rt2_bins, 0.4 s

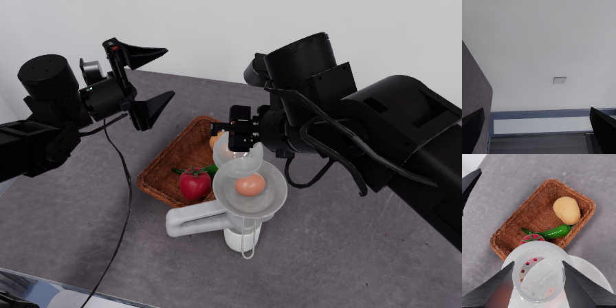R 304 -31 308, 57 48 -67, 39 -87 -30, 40. L 405 136 329, 73 -68 3, -3 0 100, 87. Camera -24 -58 631, 65 11 -75, 17 -99 0

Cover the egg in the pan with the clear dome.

0 121 124 121 105 124 133 255 128 128 128 128 128 128 0
